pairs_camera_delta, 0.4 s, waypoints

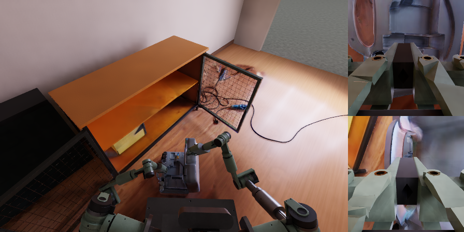R 107 280 1202, -46 38 80, 87 37 32, 0. L -73 446 1289, 30 47 83, 95 -19 -24, 0. Camera 1455, -1 -67 -74

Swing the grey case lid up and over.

R: position x=+3 y=-1 z=+1 rotation rx=+0.1 ry=+0.2 rz=+0.0 | L: position x=+13 y=-47 z=-27 rotation rx=+9.0 ry=+7.2 rz=-12.3
